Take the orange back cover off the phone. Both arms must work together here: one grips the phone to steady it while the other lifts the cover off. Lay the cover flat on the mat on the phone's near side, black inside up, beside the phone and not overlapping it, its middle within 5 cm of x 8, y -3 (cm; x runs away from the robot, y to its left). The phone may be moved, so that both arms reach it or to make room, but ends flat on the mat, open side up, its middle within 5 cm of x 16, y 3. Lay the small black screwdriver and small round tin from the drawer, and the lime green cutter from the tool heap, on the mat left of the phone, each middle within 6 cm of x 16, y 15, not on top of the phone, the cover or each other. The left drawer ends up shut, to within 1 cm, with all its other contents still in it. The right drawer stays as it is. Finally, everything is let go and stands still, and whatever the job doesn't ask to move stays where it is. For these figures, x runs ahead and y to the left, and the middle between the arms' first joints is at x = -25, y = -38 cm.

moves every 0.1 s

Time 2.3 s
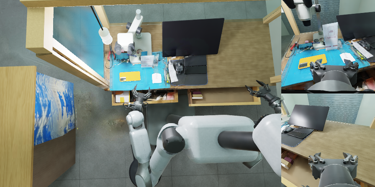C584 R700768294467558574591500541090e668749168 L504765290518558580598499478090e509726144

L501500501500501500500e497500501
L505502504499504501500e489500505
L510504507499509503500e477500510
L514507510498513504500e466499516
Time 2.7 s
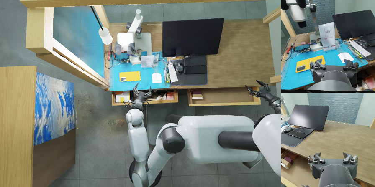C584 R700768294467558574591500541090e668749168 L507766292524559577595502469090e502725148

L517510511497516505500e457497523
L517512511496519508500e451494529
L516514510494521510500e446490536
L512515509493523511500e443485543
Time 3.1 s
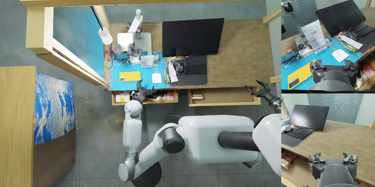C584 R700768294467558574591500541090e668749168 L515771297536568564581510443090e482722161

L506517506493523513500e444478548
L497518505492523516500e447470552
L489517503490523518500e450464557
L478514504490521520500e457458559
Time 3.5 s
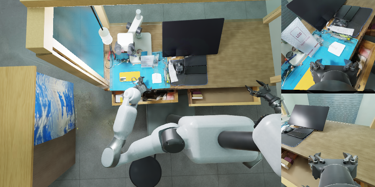C584 R700768294467558574591500541090e668749168 L515777298538581544558517420090e462711180

L469511504490519522500e464452558
L462505505490517523500e472449556
L455499507491515523500e481447553
L450493509491513523500e488446548
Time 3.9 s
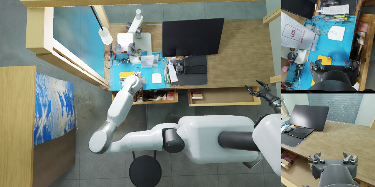C584 R700768294467558574591500541090e668749168 L498778300514596523526519405090e450687205

L450488509492511522500e495448544
L454483510493509521500e500455537
L453479509494506520500e503456530
L462479510496504516500e505464523
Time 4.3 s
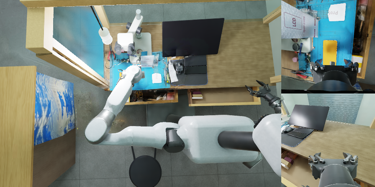C584 R700768294467558574591500541090e668749168 L480772304488598514509515401090e450669220

L473485506497502511500e505475515
L483491504499501506500e503485508
L492497501e501494502
L497500500
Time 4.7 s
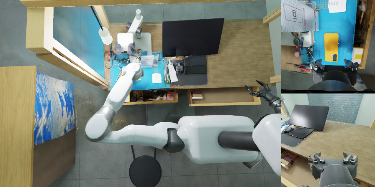C584 R700768294467558574591500541090e668749168 L474769305480597512506514401090e451662224

hold
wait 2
L497514504496500503500
L495528508493499506500
L494523505494499505500
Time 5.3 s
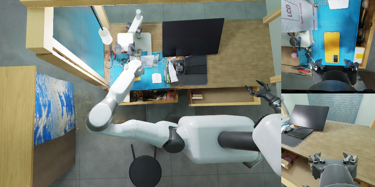C584 R700768294467558574591500541090e668749168 L473775308476597507506508401090e455658236

L494524504494500505500
L494531508492500506500
L496523505494499504500
L496516503498499502500
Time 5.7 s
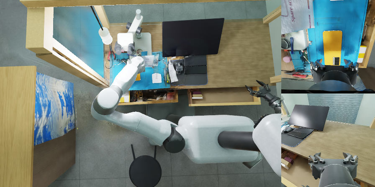C584 R700768294467558574591500541090e668749168 L471784310470595499506501400090e460658250

L498516502499500502500e509501518
L500516500e509500517
L498514499
L498509498
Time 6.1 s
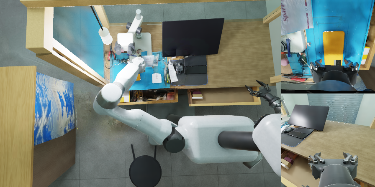C584 R700768294467558574591500541090e668749168 L471790310468595498506500400089e462659255

L500503499
L501500500500499500495
L500500500500499500495
L500500500500500499493e505493505
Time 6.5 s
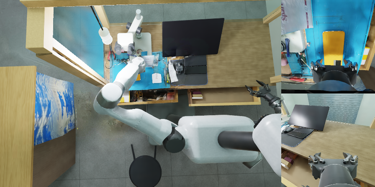C584 R700768294467558574591500541090e668749168 L471790310468595498506500400086e462659255

L500500500500500499493e506492506
L498499500500500501493
L500500499500500500493
L504498498499500500493
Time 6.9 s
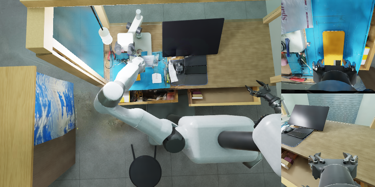C584 R700768294467558574591500541090e668749168 L471790310468595498506500400076e464657256

L507495498499500499493
L515496497500501499493
L520498496500501499495e510489510
L517499497500501499495e511488512
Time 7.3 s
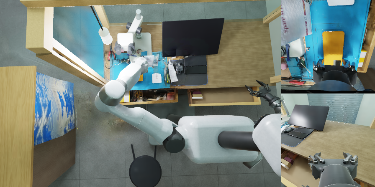C584 R700768294467558574591500541090e668749168 L476789309470595497506499400075e465655258

L510498498500502500506
L510499497
L511500497
L510500499e510490510
